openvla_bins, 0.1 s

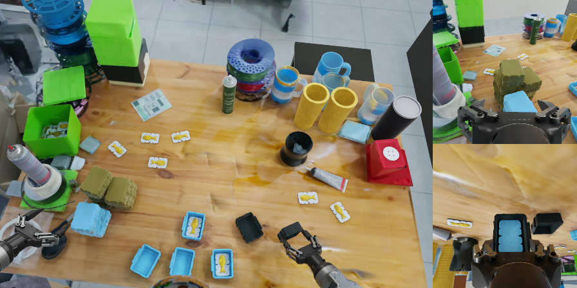R 256 305 1142, -35 -41 84, -92 34 -21, 68. L -486 221 1022, 37 -33 87, 89 40 -23, 103. Camera 1233, 2 -48 -88

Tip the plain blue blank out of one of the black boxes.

129 127 129 134 123 127 68 128 128 128 128 128 128 255
